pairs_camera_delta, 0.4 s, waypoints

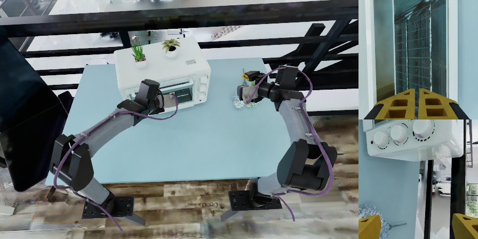R 278 -150 823, -54 -35 77, -13 -87 -48, 61. L -85 -95 867, 25 -30 92, 18 95 26, 0. Camera 893, -2 -54 -84

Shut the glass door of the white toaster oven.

R: position x=+0 y=+0 z=+0 grip=-1 | L: position x=-26 y=+37 z=-40 rotation rx=+0.8 ry=-0.3 rz=+0.2
